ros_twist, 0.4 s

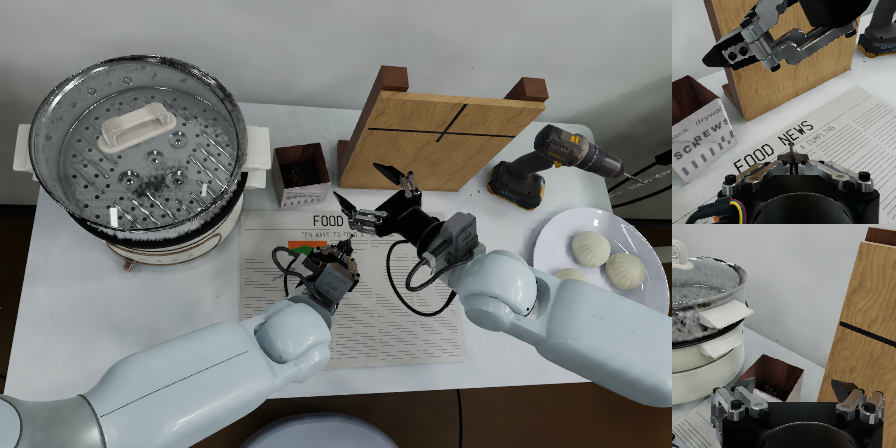R 623 13 180, 74 49 -46, 58 -81 7, 87. L 549 9 65, 64 -43 -64, -58 -81 -3, 5. Camera 304 196 864, 33 -20 -92, -7 -98 18

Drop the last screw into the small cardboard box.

right_twist: {linear: {x: -0.026, y: -0.114, z: 0.024}, angular: {x: -0.09, y: 0.07, z: 0.12}}
right_gripper: {position: 0.088}
left_twist: {linear: {x: 0.021, y: 0.010, z: 0.039}, angular: {x: 0.01, y: -0.05, z: 0.20}}
left_gripper: {position: 0.000}
